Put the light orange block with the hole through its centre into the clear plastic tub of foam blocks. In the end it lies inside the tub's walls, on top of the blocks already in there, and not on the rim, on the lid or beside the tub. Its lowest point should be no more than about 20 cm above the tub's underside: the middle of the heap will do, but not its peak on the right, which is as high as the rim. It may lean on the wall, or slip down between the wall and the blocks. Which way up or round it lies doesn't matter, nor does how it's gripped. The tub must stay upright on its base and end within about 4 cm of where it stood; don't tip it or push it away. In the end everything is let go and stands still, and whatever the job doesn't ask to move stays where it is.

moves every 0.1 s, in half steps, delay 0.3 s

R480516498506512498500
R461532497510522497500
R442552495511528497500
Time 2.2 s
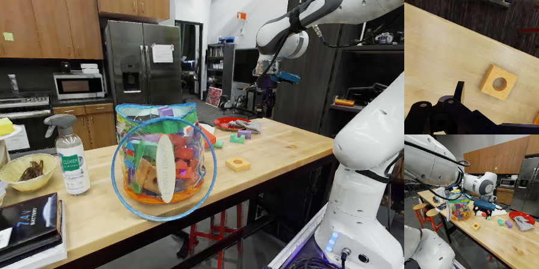C520 R564560455498598482439484422088e621467364

R432566489511530495500
R432568489511530497500
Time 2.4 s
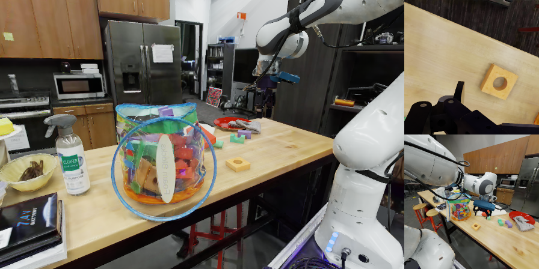C520 R562561455497599484436486424088e620467364

R434572489510530497500
R436576490510530497500
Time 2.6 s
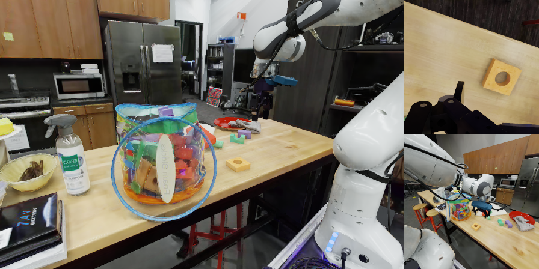C520 R557565455498599487431489428088e619467364

R443574490510528497500
R450578492510528497500
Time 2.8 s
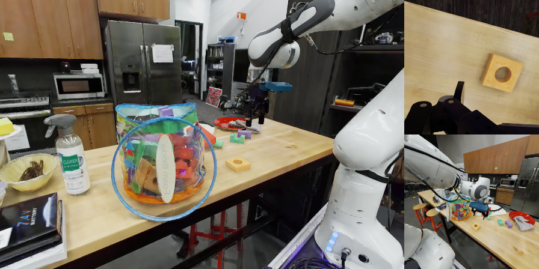C520 R554569454498599490428492431088e617466365

R458578494510528497500
R467572495508526498500
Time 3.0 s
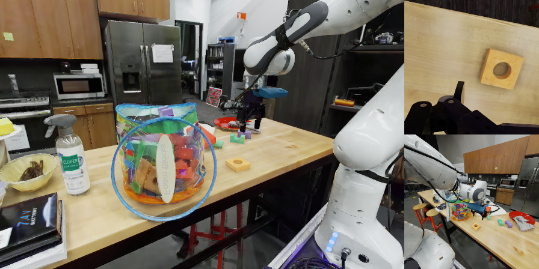C520 R548576454499600493422495437088e614466367

R475564495506522498500
R484552496506516498500
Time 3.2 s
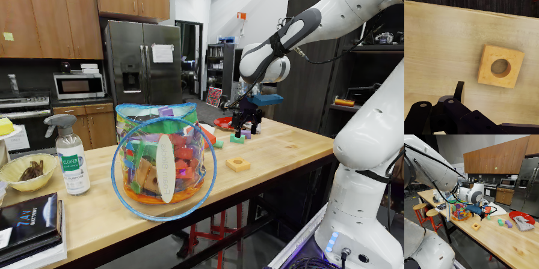C520 R545581453499600496419497442088e611465370

R491542498504510499500
R496534499504508499500
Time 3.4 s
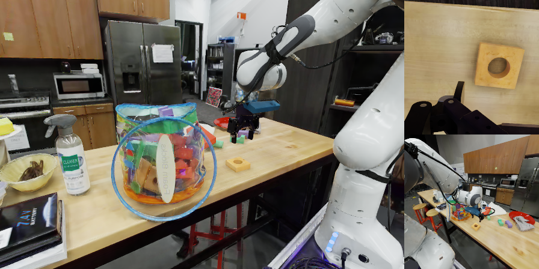C520 R543585453499600497416498445088e609465371

R498528501504506499500
R500524500504506499500
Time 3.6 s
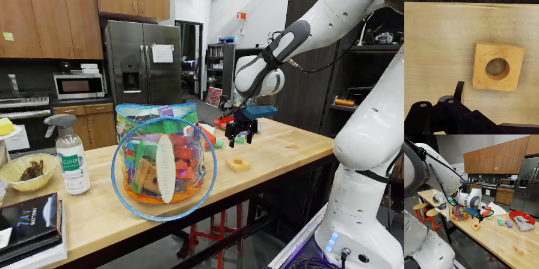C520 R542590453499600498414498449088e607465374

R500522500503504497500
R500522500
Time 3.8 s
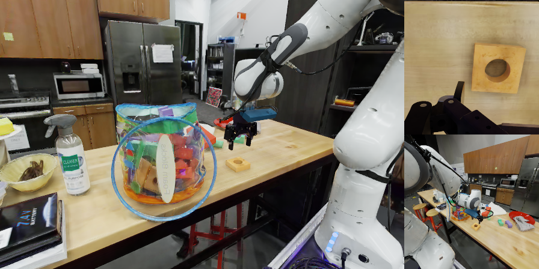C520 R541592453499600499414498450088e605465375

R500522500503504497500
R500518500
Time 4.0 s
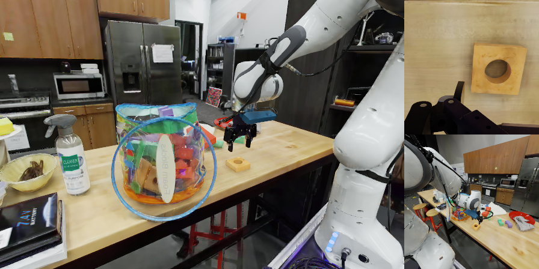C520 R541593453499600499413499450088e605465376

R502512499
R502506499
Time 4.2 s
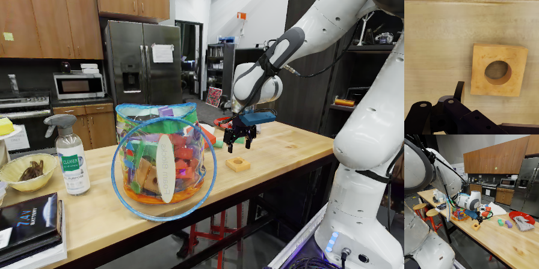C520 R541595453499600499413499450088e604465377

R504502501
hold
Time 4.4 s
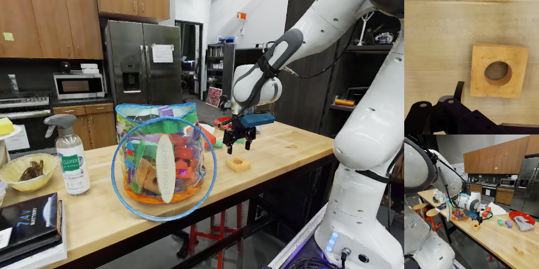C520 R541596453500600499413499451088e603465377

hold
hold
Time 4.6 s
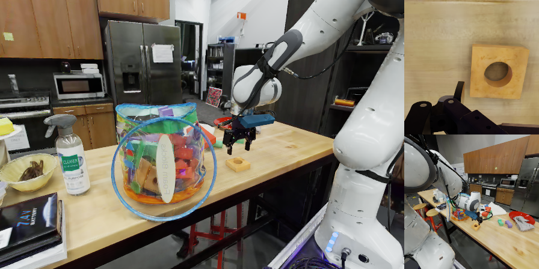C520 R541596453500600499413499451088e603465377

hold
hold
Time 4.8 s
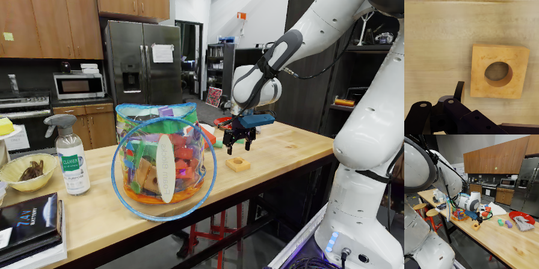C520 R541596453500600500413500451088e603465377

hold
hold
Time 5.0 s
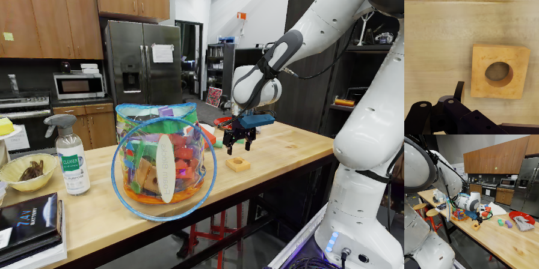C520 R541596453500600500413500451088e603465377

hold
hold
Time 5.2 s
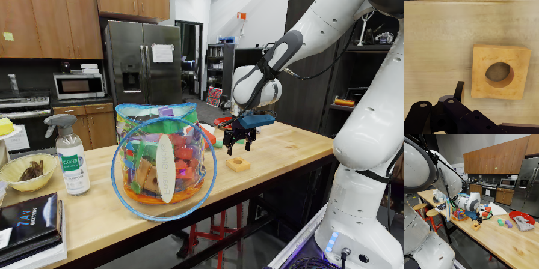C520 R541596453500600500412501452088e603465377

hold
hold
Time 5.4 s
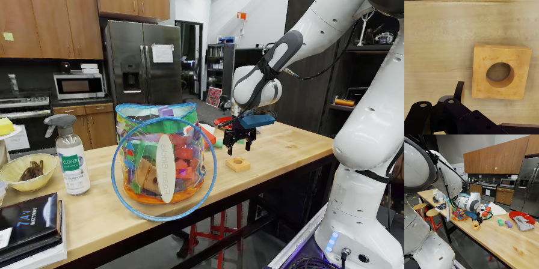C520 R541596453500600501412501452088e603465377

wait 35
R498522501
R496540501
R494552502
R493558504
R494556506
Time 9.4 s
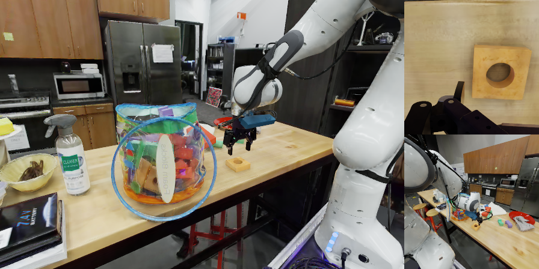C520 R541597452500600500412501452088e603465377

R494548506
R494540506
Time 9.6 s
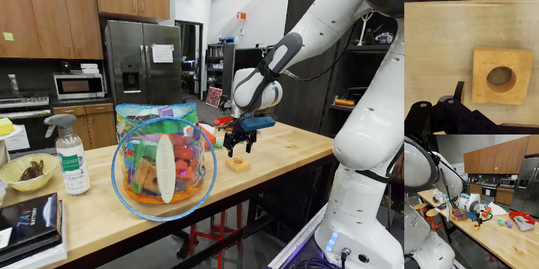C520 R542600452500600500412501452088e601465379

R494534506
R494532506
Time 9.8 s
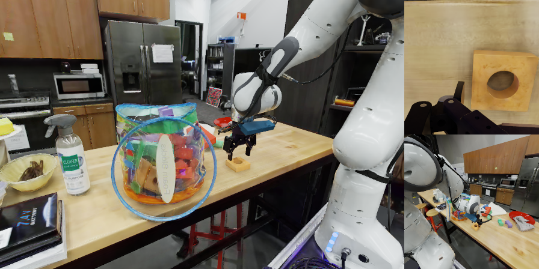C520 R542603452501600500412501452088e600466381

R494532506
R497526503
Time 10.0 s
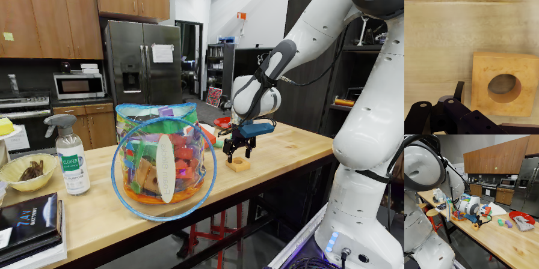C520 R541605452501600500413501452088e598466383

R498520501
R499514502
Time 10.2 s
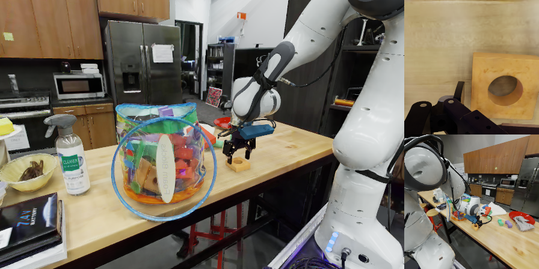C520 R541607452501600500413501452088e598466384

R497512503
R497510503
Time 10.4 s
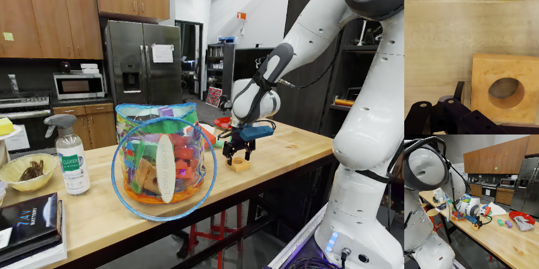C520 R542608452501600500413501452088e597466384

R497510503
R497510503
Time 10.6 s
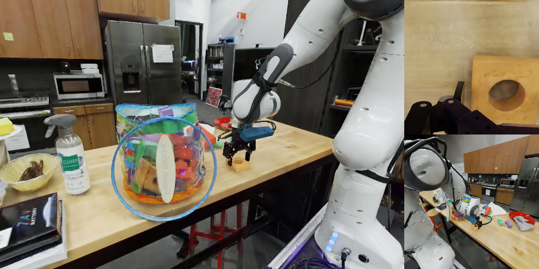C520 R542608452501600500413501452088e597466385

R497510503
R497508503
R499504502
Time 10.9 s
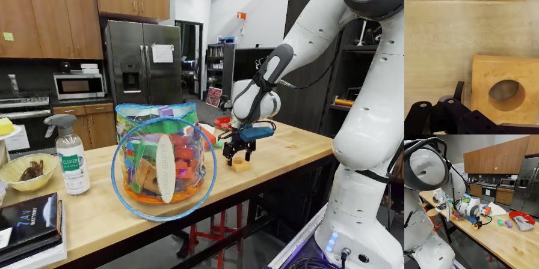C520 R542608452500600500413500452088e597466385

hold
hold
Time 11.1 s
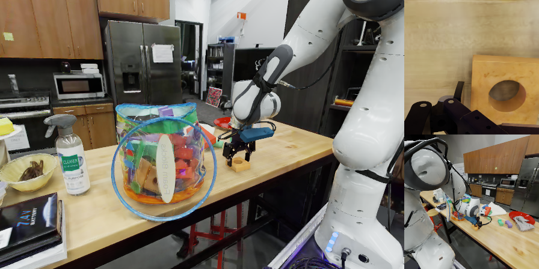C520 R541609452500600500413500452088e596466385

hold
hold
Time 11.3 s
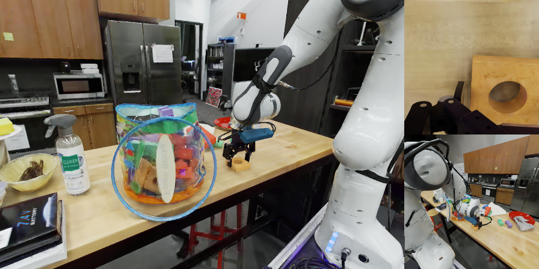C520 R541609452500600500413500451088e596466386

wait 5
R500500500500500500467
R500500500498500501467
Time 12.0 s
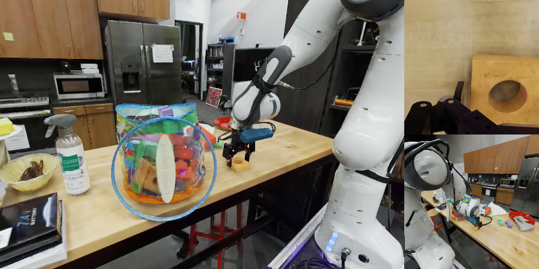C520 R541609452500600501413500451088e596466386

R500500500498500501469
R500500500498500501480
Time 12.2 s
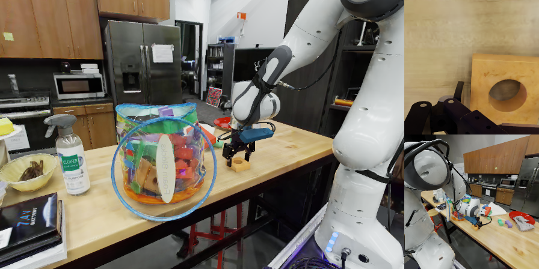C520 R541609452500600501413500451086e596466386

R501500498498500501482
R501502498498500501482
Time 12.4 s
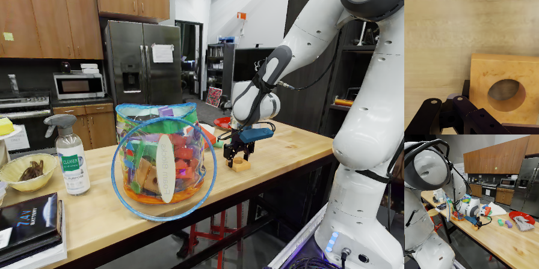C520 R541609452500600501413500451073e596466386

R501502498498500501482
hold
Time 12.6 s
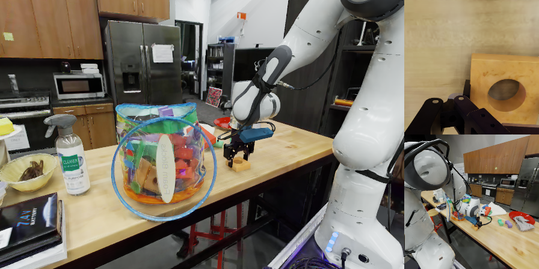C520 R541609453500600501412500452073e596466386

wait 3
R499474498
R497446497
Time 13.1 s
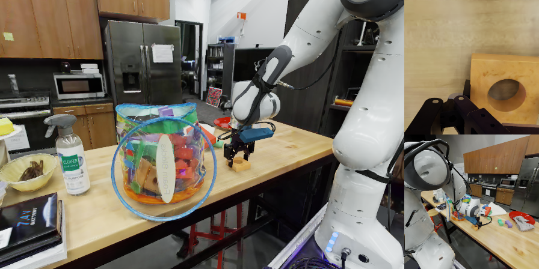C520 R541609453500600500412500452073e596466386

R493402496500500500490
R486362494502504501490
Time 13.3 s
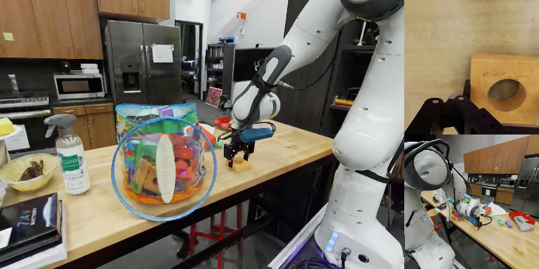C520 R541609452500600500412500452073e596466385

R481338491502506501490
R479328485505508503490
